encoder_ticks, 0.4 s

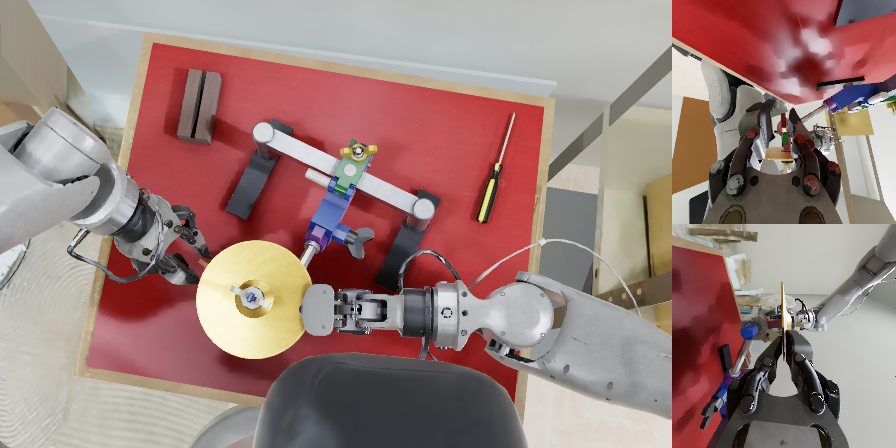R joints -23 -42 -12 -110 -127 21 -23, 247 70 211, -11 99 -3, -2 2 100, 4. L joints -40 -38 68 -105 -109 39 -31, 295 218 148, -25 -53 -81, 86 -50 6, 17. Camera 179 26 1255, 16 2 -99, 13 -99 0
1787,1571,1909,800,604,2290,1782,4,1593,1620,2824,853,807,2494,1690,17

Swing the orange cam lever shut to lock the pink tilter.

1787,1570,1910,799,604,2289,1783,0,1546,1668,2876,801,731,2482,1769,16
